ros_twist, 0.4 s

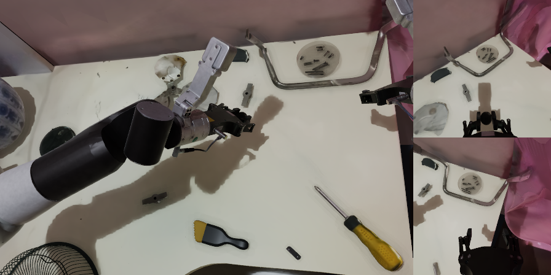R 492 -312 128, 54 21 -82, 35 -94 0, 69. L 459 -35 87, 51 -35 -79, -56 -83 0, 24. Camera 156 -195 700, 36 32 -87, 13 -95 -29

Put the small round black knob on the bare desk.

right_twist: {linear: {x: 0.000, y: 0.000, z: 0.000}, angular: {x: 0.00, y: 0.00, z: 0.00}}
right_gripper: {position: 0.069}
left_twist: {linear: {x: -0.039, y: -0.229, z: -0.064}, angular: {x: 0.01, y: 0.01, z: -0.37}}
left_gripper: {position: 0.000}
